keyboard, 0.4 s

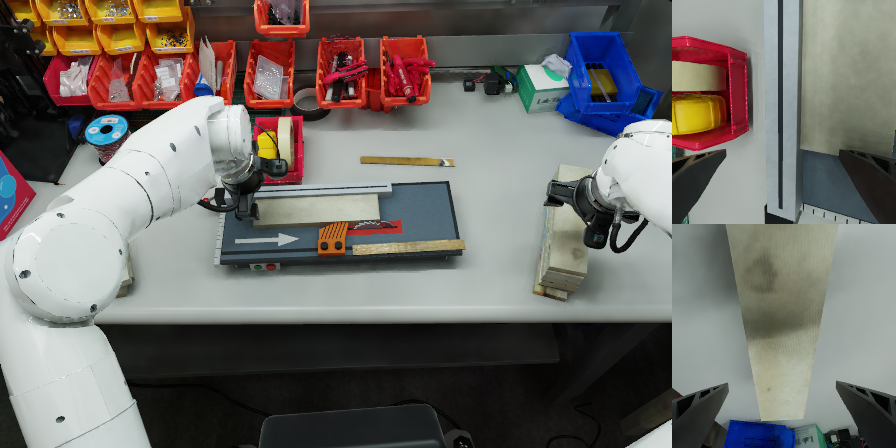R 399 743 546, 14 89 43, -95 0 30, 80. L -194 787 633, 1 93 37, 2 37 -93, 81. Camera 874, -3 82 57, 100 4 0

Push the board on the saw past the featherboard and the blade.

R> z2 L> d50 f1 w2 l1
